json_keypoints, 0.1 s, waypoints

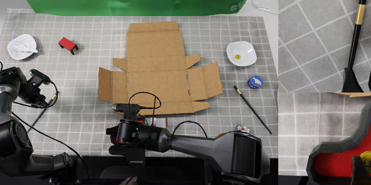R 121 51 119, 18 7 -98, 0 -100 -7, 21. L 235 418 61, -8 5 -100, -50 -87 0, 21. Camera 2 2 856, 34 2 -94, 2 -100 -2
{"right": {"points": [99.4, 43.1, 236.2, 121.2, 71.8, 119.9, 121.3, 30.7, 117.1]}, "left": {"points": [245.6, 412.7, 180.4, 225.2, 400.6, 61.0, 245.7, 436.4, 61.0]}}

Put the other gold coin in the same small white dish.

{"right": {"points": [126.6, 50.7, 241.8, 147.3, 68.2, 123.9, 147.6, 38.2, 123.3]}, "left": {"points": [246.6, 410.3, 181.0, 226.7, 398.7, 61.4, 247.2, 434.4, 61.6]}}
